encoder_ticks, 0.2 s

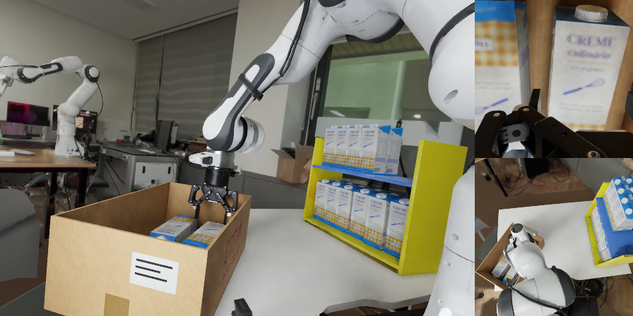R joints 5 37 16 -114 -13 148 -125, 558 220 104, -2 3 -100, -45 -89 -2, 87. Camera -176 382 359, 96 -29 -7, -28 -95 12
2100,2465,2233,753,1902,3729,623,87

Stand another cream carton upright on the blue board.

2120,2498,2215,775,1888,3730,638,88
